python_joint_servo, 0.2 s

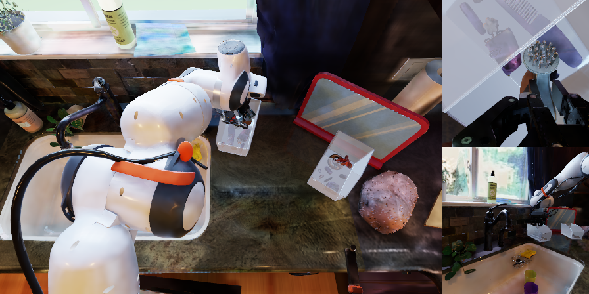R joints 0 41 -15 -87 2 134 36, 721 -175 65, 8 -15 -99, 75 66 -4, 22. Camera 165 -171 850, 47 7 -88, 13 -99 -1
arm.servo_j([0.001, 0.721, -0.258, -1.512, 0.044, 2.333, 0.631])
arm.gripper.move(0.022)

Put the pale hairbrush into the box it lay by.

arm.servo_j([0.003, 0.714, -0.258, -1.517, 0.041, 2.331, 0.632])
arm.gripper.move(0.000)
